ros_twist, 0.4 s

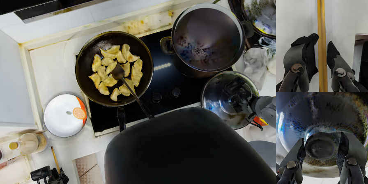R 182 -432 94, 32 6 -95, 34 -94 5, 46. L 118 405 25, 59 4 -80, 7 -100 0, 11. Camera 185 17 995, 18 -5 -98, -30 -96 0

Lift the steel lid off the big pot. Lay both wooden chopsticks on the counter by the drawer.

right_twist: {linear: {x: 0.025, y: 0.024, z: -0.059}, angular: {x: 0.00, y: -0.01, z: 0.00}}
right_gripper: {position: 0.000}
left_twist: {linear: {x: -0.025, y: 0.004, z: -0.030}, angular: {x: 0.00, y: 0.01, z: -0.04}}
left_gripper: {position: 0.000}
